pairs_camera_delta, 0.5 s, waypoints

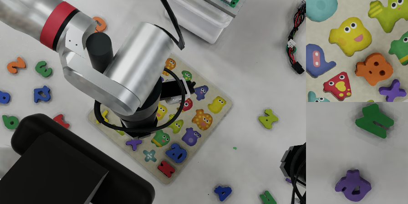R 289 135 743, -2 18 98, -86 -50 8, 54. L -39 23 769, -4 28 96, 32 91 -25, 50. Camera 826, 0 -18 -98

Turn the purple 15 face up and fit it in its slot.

R: position x=+2 y=+13 z=+56 rotation rx=+0.3 ry=+0.7 rz=-2.7 grip=+1 | L: rotation rx=+0.1 ry=-0.1 rz=+0.0 grip=+1
